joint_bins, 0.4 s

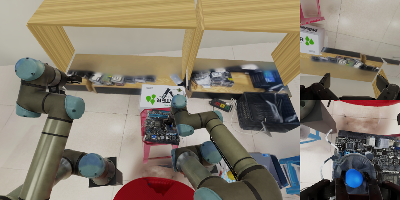R joints 94 -120 150 -120 -91 12, 220 -159 541, 0 0 -100, 14 99 0, 36. L joints 73 -128 112 -103 -81 -15, 369 376 885, 49 2 -87, -2 100 1, 88. Camera -181 10 1551, 52 -3 -86, -10 -99 -2

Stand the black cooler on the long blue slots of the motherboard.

128 129 129 126 128 128 0 128 128 128 128 128 128 255
